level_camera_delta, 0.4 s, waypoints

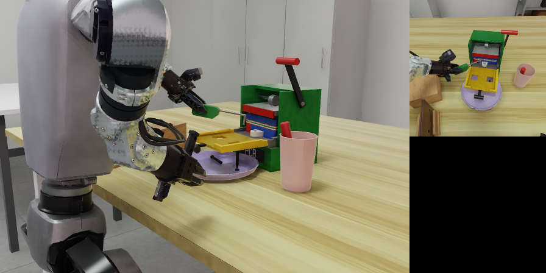R -8 216 635, 51 50 70, -29 87 -41, 8. L -1 162 1006, 76 61 -24, 28 3 96, 17. Camera 291, 0 22 97, 100 0 0

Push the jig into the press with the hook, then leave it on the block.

R500500500 L371508579496455481483
